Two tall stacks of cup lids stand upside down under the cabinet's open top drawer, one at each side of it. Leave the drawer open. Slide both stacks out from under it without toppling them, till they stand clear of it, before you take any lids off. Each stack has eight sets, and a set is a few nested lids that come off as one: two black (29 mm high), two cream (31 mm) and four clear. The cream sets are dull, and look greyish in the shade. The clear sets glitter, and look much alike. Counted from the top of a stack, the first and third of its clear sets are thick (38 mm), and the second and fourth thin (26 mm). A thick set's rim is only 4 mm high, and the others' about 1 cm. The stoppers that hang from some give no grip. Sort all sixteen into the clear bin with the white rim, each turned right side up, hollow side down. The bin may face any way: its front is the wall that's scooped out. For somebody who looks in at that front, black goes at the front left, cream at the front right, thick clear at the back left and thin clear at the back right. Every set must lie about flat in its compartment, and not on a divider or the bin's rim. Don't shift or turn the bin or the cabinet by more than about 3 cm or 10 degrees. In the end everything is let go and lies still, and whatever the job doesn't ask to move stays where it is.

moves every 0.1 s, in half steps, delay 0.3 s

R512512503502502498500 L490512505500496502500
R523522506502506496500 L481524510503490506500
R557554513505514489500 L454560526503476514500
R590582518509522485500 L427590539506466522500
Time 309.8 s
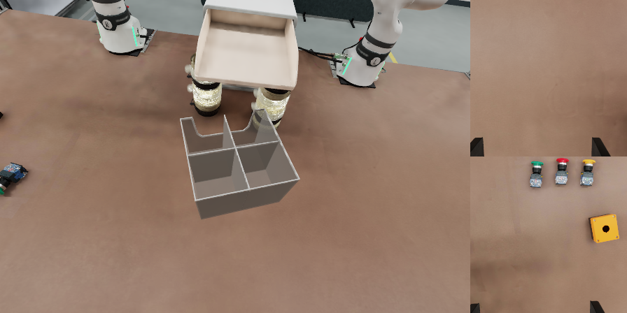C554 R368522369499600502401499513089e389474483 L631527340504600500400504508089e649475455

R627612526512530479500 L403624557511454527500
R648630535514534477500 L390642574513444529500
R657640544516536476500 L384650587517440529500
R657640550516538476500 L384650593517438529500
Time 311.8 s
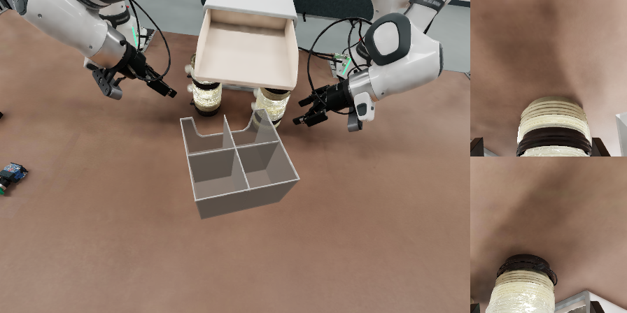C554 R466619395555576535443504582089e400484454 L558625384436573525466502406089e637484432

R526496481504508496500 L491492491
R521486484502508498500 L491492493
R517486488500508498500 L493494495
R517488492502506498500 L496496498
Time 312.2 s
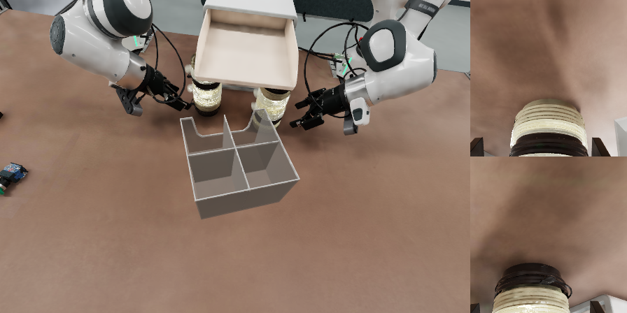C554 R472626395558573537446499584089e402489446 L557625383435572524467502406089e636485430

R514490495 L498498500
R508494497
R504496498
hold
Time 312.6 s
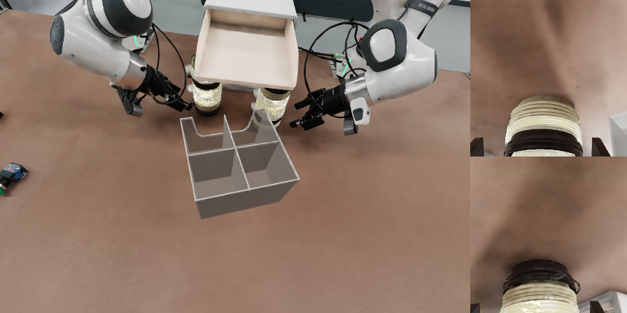C554 R474625394559572536448499586089e403490446 L556625382434572523467501406089e636485430

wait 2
R502506504 L496504502
R507514507 L490512505
R517534514 L477532508
R528556524 L467552513
R535576531 L457574516
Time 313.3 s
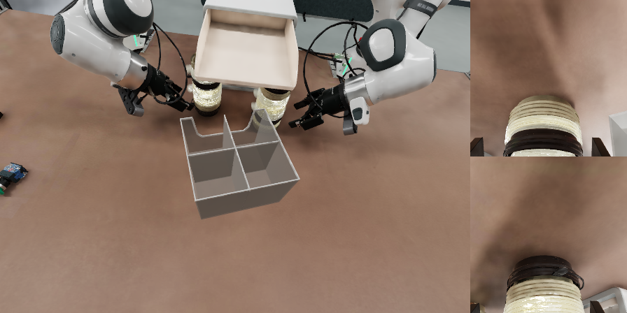C554 R475624394560572536449499586089e403490445 L556625382434572523467500405089e635485429

R538588537 L449586515
R533580535 L449580509
R531564529 L450568505
R526542520 L456548500
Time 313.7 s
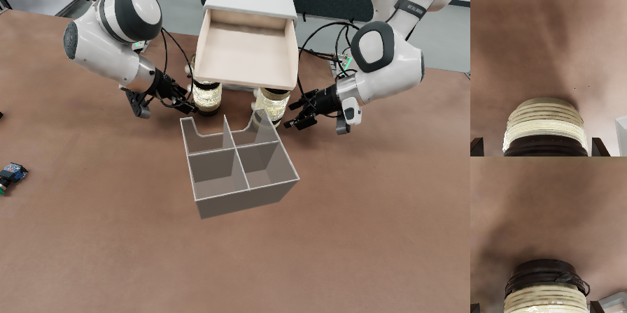C554 R480631397560572536450498587089e405492443 L551630385435573522467499405089e633488427

R527524514496496498500 L460532500
R527514510496496498500 L464520499
R527512510496496496500 L468516501
R519512506 L476514502
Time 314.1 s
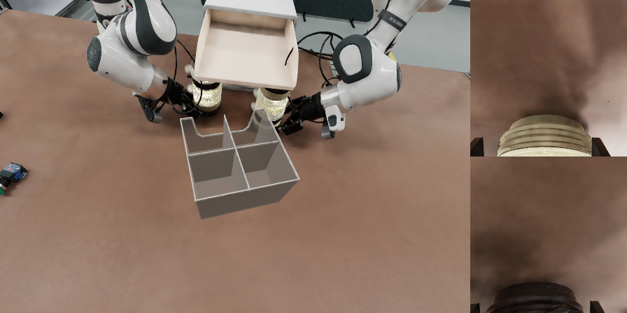C554 R484638402559572537450497587089e408496439 L545638386435573523467500406089e629493421

R513512505 L482514502
R506514501 L488516499
R504514500 L492516499
R504514500 L494516497
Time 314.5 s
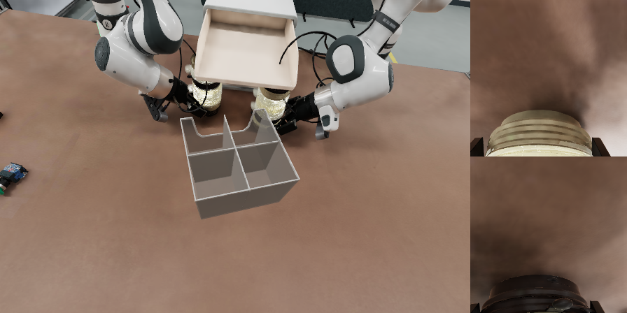C554 R487638403560572536450498586089e409496439 L542638387435572522467499406089e628494420

R504514500 L494516497
R502514500 L494516497
R502512500 L494514497
R502508500 L496510498
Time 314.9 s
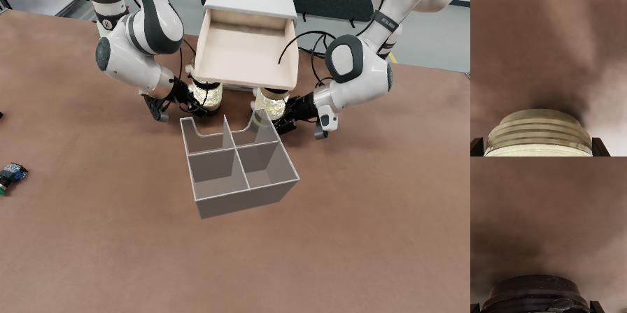C554 R488638403560571536449499586089e409496439 L542638387435572523467500406089e627494420

L498504498
R502496498
R500494498
R500494498 L502496500
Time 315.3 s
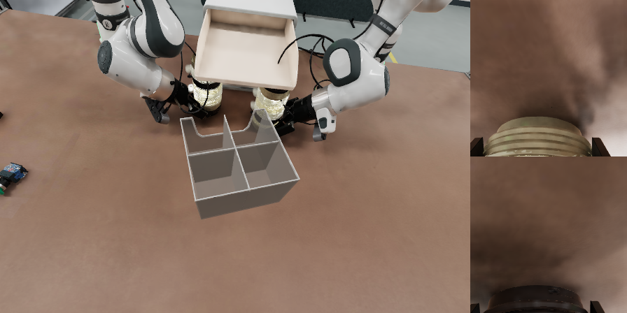C554 R488640403560571536448499586089e409498438 L541640387435572523467501405089e627496418

R498494500 L502496500
R498496500 L502496500
R498496502 L502496500
R498496502 L502496500
R498496502 L502496500
R498496502 L502496500
R498496502 L502496500
R498496502 L502496500
R498496502 L502496500
R498496502 L502496500
R498496502 L502496502
R498496502 L502496502
R498496502 L502496502
R498498504 L502496502
R496498504 L502496502
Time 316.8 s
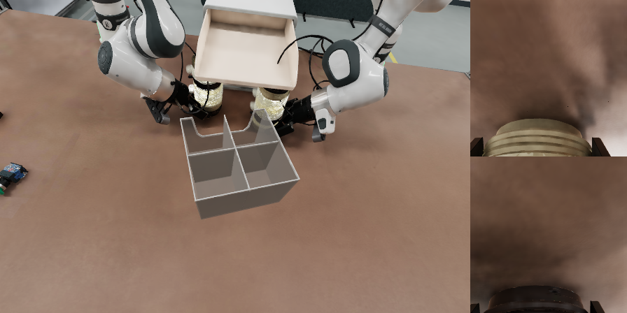C554 R488640402560571536448500586089e409498438 L540640387435572523467500406089e627496418

R496500504 L502498502
R496500504 L502500504
R496500504 L504500504
R498500504 L504500504
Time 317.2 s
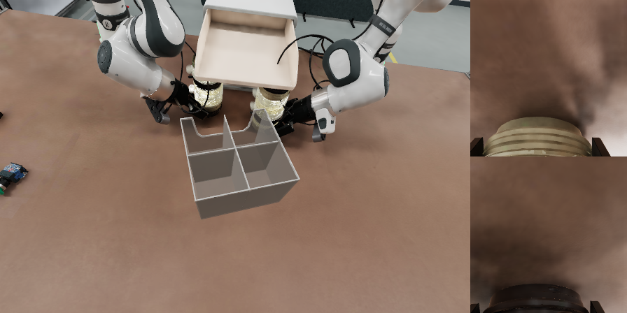C554 R488640402560572536448500586089e409497438 L540640386434572523467500405089e627496418

L504500504
L502500504
L502500504
L502500504
L502500504
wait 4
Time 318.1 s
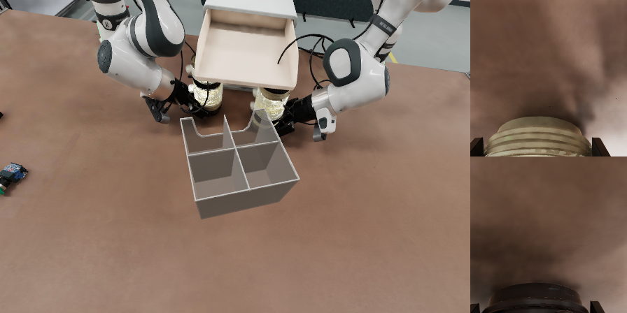C554 R488640403560571536448500586089e409497438 L541640387435572523467500406089e627496419

hold
R500500500498500502460 L498500500500500500460
R500502500498500502460 L498502500500500500460
R500500500498500500460 L498500500500500500460
R500502498498500500460 L498502500500500500460
R496502498498500500460 L502502500500500500460
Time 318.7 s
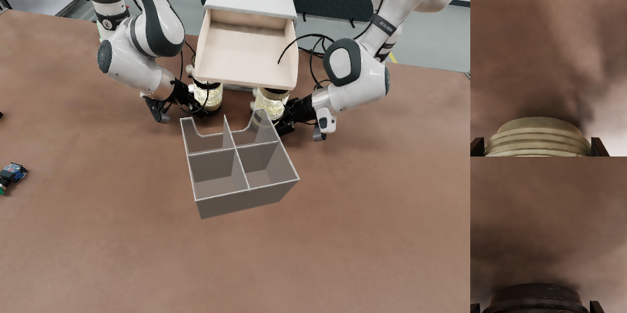C554 R488639403560571536449500586086e409497438 L541639387435572523467500406086e627495419

R494500497498500500460 L504500500500500500460
R485498493 L512498495
R479496490 L519496492
R468496483 L531496487
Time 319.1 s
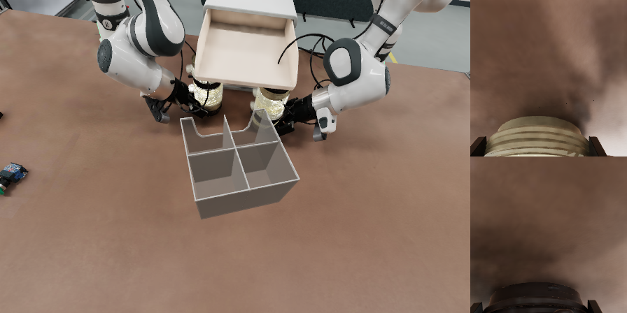C554 R488639403560572536449499586086e409497439 L541639387435572523467500406085e627495419

R458496480 L541496482
R452496478 L546496480
R448496479 L550496479
R446496479 L550496479
R446496479500494498490 L550494479
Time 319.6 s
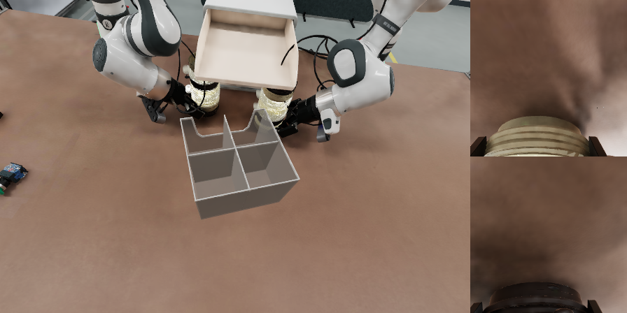C554 R484639401560572535450499587086e408496439 L545640385434572522469501405085e629495419

R444496481500492500490 L549494481
R444494481500492500490 L549494481
R446494481498492498490 L549494481
R446494481498492498490 L548492479
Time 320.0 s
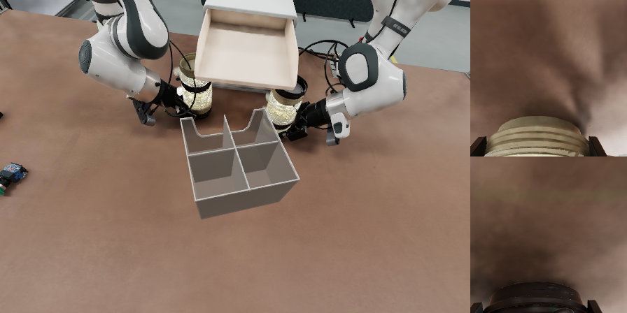C554 R478640398561572534452499588086e406496439 L552640382434572522469501405085e632494418

R446496481498490498490 L548492479
R444496481498490500490 L546492480
R444496481498490500490 L546492480
R446496479498492498490 L546492480
